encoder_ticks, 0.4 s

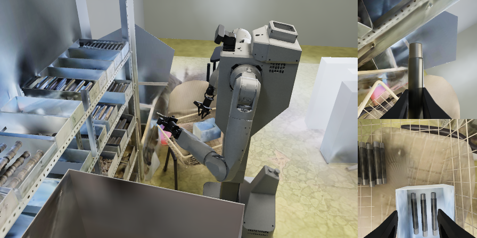R joints 41 -90 26 109 -62 -4 -1, 246 -438 232, 34 28 -90, 53 -84 -7, 45. L joints 7 26 -51 -100 77 0 7, 472 -132 397, 59 -81 0, -45 -33 83, 16. Camera 140 1575 1577, 11 -82 -56, -99 -14 0
2511,1026,2341,3288,1343,2006,2037,45,2124,2343,1468,912,2927,2046,2129,16

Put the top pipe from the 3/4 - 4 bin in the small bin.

2503,1001,2334,3319,1279,2051,2038,46,2124,2313,1449,955,2886,2013,2185,9
